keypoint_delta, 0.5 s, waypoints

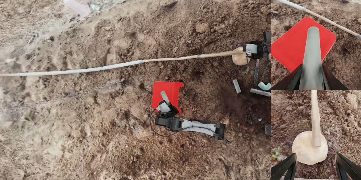R 70 1660 472, -68 71 17, 4 -19 98, 65. L -434 1528 130, -31 64 71, 86 -12 49, 31. Camera 1811, -40 91 14, 92 40 0

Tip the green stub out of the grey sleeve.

R500500500500501496501499505 L493493494466507481520499509
